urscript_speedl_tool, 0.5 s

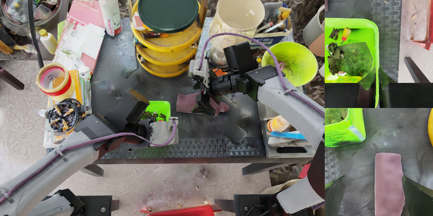R 112 702 296, -79 61 4, 13 10 99, 85. L -36 706 164, 57 82 8, 1 9 -100, 1. Camera 815, 1 94 35, 100 -1 0

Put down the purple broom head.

speedl(in_tool([0.000, 0.001, 0.000, 0.00, 0.00, 0.01]), a=5) # right
rq_move(1) # right
speedl(in_tool([-0.002, 0.000, 0.001, -0.01, 0.00, 0.00]), a=5) # left
rq_move(255) # left
